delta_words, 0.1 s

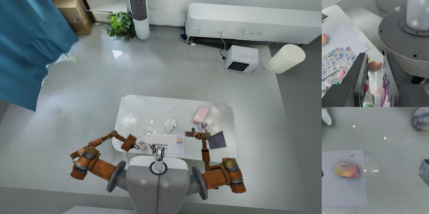R 309 1356 223, 2 96 27, 100 0 -8, 84. L -220 1431 84, 79 43 -42, -57 27 -78, 12. Camera 1591, 1 94 34, 100 -1 0

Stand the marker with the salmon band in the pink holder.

R left 3 down 2 near 3 tipaway 0 L right 2 down 15 away 6 tipaway 0 close 12
